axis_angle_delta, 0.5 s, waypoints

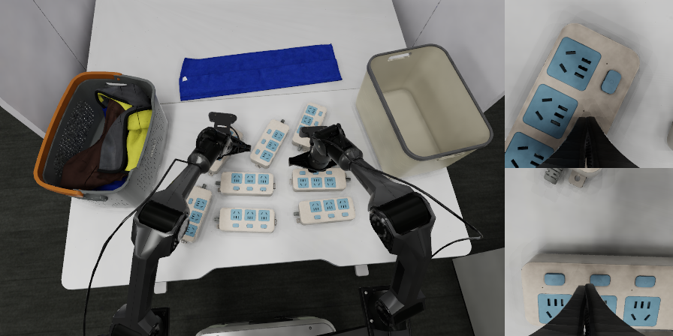R 396 -180 66, 5 1 -100, -5 -100 -1, 0. L 504 77 45, 37 -8 -93, -22 -97 -1, 0. Camera 39 21 1004, 37 -2 -93, -9 -100 -2

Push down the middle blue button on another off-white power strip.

right position: 0.5 2.4 0.6; rotation: 0.37 -0.83 -0.41 1.0
left position: -0.3 0.1 -0.8; rotation: 0.39 0.91 0.14 1.3
